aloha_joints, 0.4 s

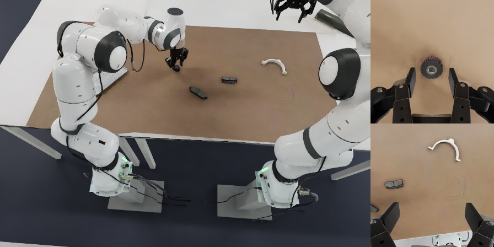R joints -1 1 5 -92 -1 91 14, 558 -366 350, -5 -2 -100, -15 -99 3, 88. L joints -22 23 -9 -110 6 134 -72, 553 122 31, 0 0 -100, 65 -76 0, 50. Camera -285 29 969, 45 2 -89, 6 -100 1
[-0.388, 0.396, -0.166, -1.926, 0.102, 2.332, -1.249, 0.57, -0.023, 0.026, 0.082, -1.603, -0.016, 1.589, 0.244, 1.00]

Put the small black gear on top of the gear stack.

[-0.294, 0.231, -0.154, -2.059, 0.062, 2.308, -1.159, 0.57, -0.023, 0.026, 0.082, -1.603, -0.016, 1.589, 0.244, 1.00]
